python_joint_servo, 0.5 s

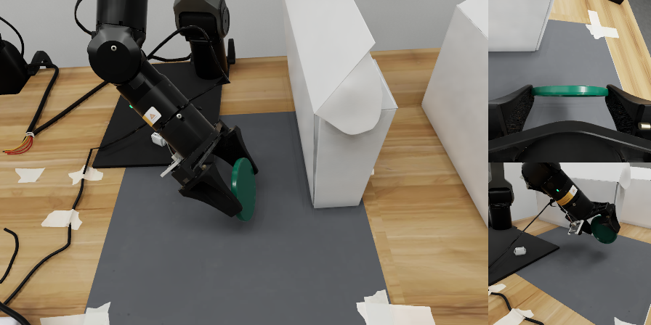R joints -11 103 -52 70 48 30, 375 80 78, 41 63 -66, 91 -19 37, 86. Camera 636 122 446, -64 -8 -77, -2 100 -8
arm.servo_j([-0.194, 1.801, -0.908, 1.223, 0.838, 0.523])
arm.gripper.move(0.086)

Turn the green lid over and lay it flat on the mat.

arm.servo_j([-0.279, 1.915, -0.815, 1.358, 1.026, 0.631])
arm.gripper.move(0.084)
